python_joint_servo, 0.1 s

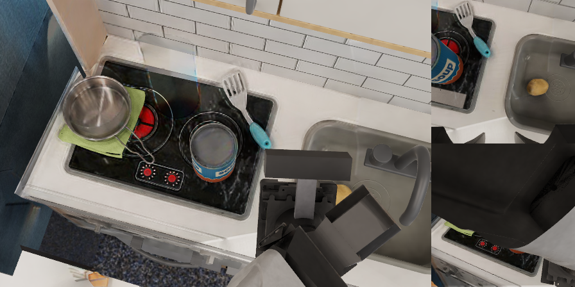R joints -38 96 53 -27 -24 -46, 280 -169 61, 51 12 -85, 22 -98 -1, 39. Camera 164 -102 814, 27 7 -96, 26 -97 0
arm.servo_j([-0.668, 1.668, 0.932, -0.473, -0.423, -0.807])
arm.gripper.move(0.039)

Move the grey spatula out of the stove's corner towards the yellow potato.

arm.servo_j([-0.672, 1.678, 1.044, -0.695, -0.676, -1.169])
